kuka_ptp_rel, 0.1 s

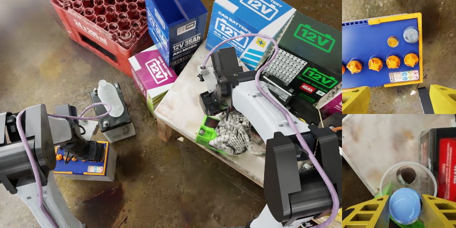R joints 9 106 69 -38 -3 -11, 380 -143 127, 24 10 -96, 34 -94 -1, 30. L joints 11 129 52 -14 2 23, 293 266 -50, 0 -3 -100, -19 -98 3, 61. Camera 69 0 892, 35 -2 -94, -6 -100 0

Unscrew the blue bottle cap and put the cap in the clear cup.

R: PTP_REL {A1 0.01, A2 0.25, A3 -0.31, A4 0.56, A5 0.00, A6 0.01}
R: GRIP(19.4)
L: PTP_REL {A1 -0.03, A2 0.03, A3 0.09, A4 -0.05, A5 -0.04, A6 0.01}
L: GRIP(59.7)
